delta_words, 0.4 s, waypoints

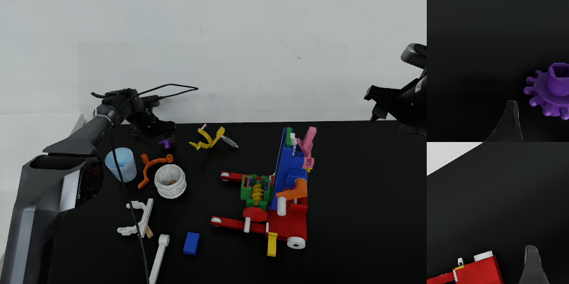R 322 357 373, 10 86 50, 86 17 -47, 45. L -185 583 562, 21 92 32, 98 -20 -6, 65. Camera 635, -3 73 68, 100 4 0

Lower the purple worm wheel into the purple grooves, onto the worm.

R right 0 tipaway 0 open 1 L right 4 down 24 away 6 tipaway 1 ccw 1 tipright 1 open 1
